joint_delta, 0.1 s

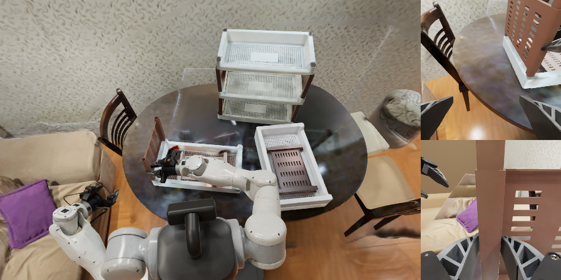R joints -34 -72 5 -75 53 0 16, 443 219 179, 20 94 -27, 98 -21 0, 22. L joints 103 -73 -140 -113 17 37 -83, 347 401 199, 74 -33 -59, -39 -92 3, 80. Camera -152 -41 1256, 56 -4 -82, -10 -99 -2

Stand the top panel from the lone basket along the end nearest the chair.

R500498500501500498501478
